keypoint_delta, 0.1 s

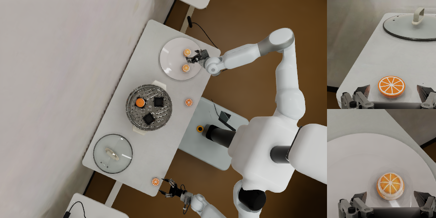R 204 1390 442, -33 82 47, 82 0 57, 80. L -7 1418 -481, -86 46 23, 26 0 97, 80. Camera 1466, 1 100 4, 100 -1 0

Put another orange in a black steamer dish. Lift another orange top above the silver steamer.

R496517510497500497504500503 L488512502
